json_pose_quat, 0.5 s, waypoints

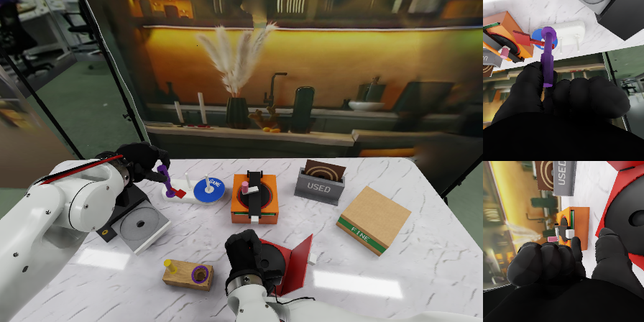R 358 -64 96, 45 -40 -80, -87 -38 -30, 41, tips -8 -119 195, -3 -181 196, 10 -130 121, 20 -128 110, 29 -125 98. L 471 174 268, 13 -43 -89, 96 27 1, 18, tips -36 142 181, -36 180 182, -16 137 116, -2 136 108, 9 134 100. Camera 74 -30 702, 71 1 -71, -1 -100 -2
{"right": {"position": [0.358, -0.064, 0.096], "rotation": [0.031, 0.768, -0.556, 0.315], "gripper": 0.041, "thumb": [-0.008, -0.119, 0.195], "index": [-0.003, -0.181, 0.196], "middle": [0.010, -0.130, 0.121], "ring": [0.020, -0.128, 0.110], "little": [0.029, -0.125, 0.098]}, "left": {"position": [0.471, 0.174, 0.268], "rotation": [0.187, 0.587, 0.776, -0.136], "gripper": 0.018, "thumb": [-0.036, 0.142, 0.181], "index": [-0.036, 0.180, 0.182], "middle": [-0.016, 0.137, 0.116], "ring": [-0.002, 0.136, 0.108], "little": [0.009, 0.134, 0.100]}}

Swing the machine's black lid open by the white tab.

{"right": {"position": [0.397, -0.080, 0.068], "rotation": [0.052, 0.784, -0.530, 0.319], "gripper": 0.044, "thumb": [-0.007, -0.120, 0.195], "index": [-0.002, -0.180, 0.196]}, "left": {"position": [0.471, 0.174, 0.267], "gripper": 0.000}}
